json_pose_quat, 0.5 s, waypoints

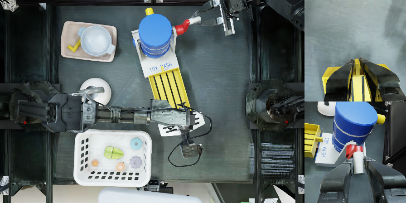R 279 -131 200, -15 88 -45, 94 27 22, 15. L -72 -92 75, -22 -6 -97, -28 96 0, 8. Camera 8 16 870, 1 -1 -100, 0 -100 1
{"right": {"position": [0.279, -0.131, 0.200], "rotation": [0.357, -0.465, -0.714, -0.383], "gripper": 0.015}, "left": {"position": [-0.072, -0.092, 0.075], "rotation": [0.116, 0.138, -0.984, 0.014], "gripper": 0.008}}

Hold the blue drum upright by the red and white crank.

{"right": {"position": [0.278, -0.133, 0.195], "rotation": [0.355, -0.468, -0.716, -0.378], "gripper": 0.030}, "left": {"position": [-0.072, -0.092, 0.076], "rotation": [0.116, 0.139, -0.983, 0.014], "gripper": 0.000}}
